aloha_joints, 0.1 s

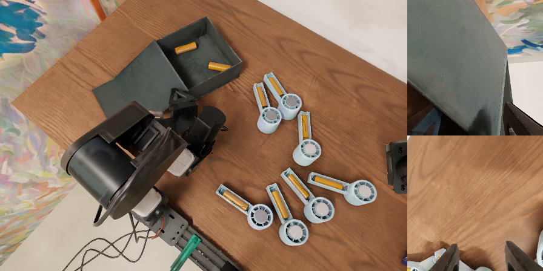R joints 19 98 76 -32 5 64, 425 -123 152, 56 8 -82, -58 -67 -46, 38. L joints -4 92 12 45 -60 -109, 265 384 70, 45 85 -29, 32 15 94, 50. Camera 57 118 704, 26 21 -94, 61 -79 -1
[-0.072, 1.604, 0.203, 0.793, -1.047, -1.904, 0.52, 0.338, 1.710, 1.319, -0.567, 0.084, 1.111, 0.40]

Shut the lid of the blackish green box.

[-0.006, 1.655, 0.238, 0.825, -0.978, -1.903, 0.52, 0.338, 1.709, 1.319, -0.567, 0.084, 1.111, 0.40]
